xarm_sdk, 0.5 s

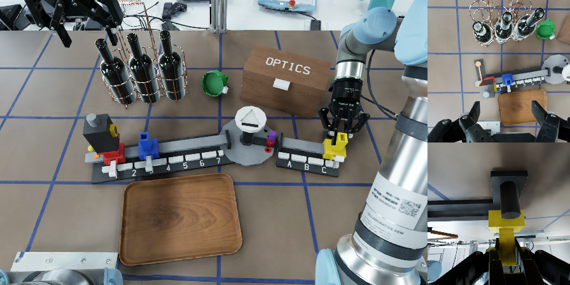R 409 -339 76, -84 15 -52, -18 -98 1, 25. L 443 251 371, -1 -2 -100, 2 -100 2, 88. Camera 4 6 702, 54 1 -84, 1 -100 -1
right.set_servo_cartesian([408.9, -338.9, 76.2, 179.3, 58.8, -10.9])
right.set_gripper_position(242)
left.set_servo_cartesian([442.6, 251.5, 371.5, 179.0, 0.6, 1.2])
left.set_gripper_position(850)

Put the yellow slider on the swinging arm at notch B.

right.set_servo_cartesian([437.2, -343.6, 95.9, 179.2, 55.6, -10.9])
right.set_gripper_position(450)
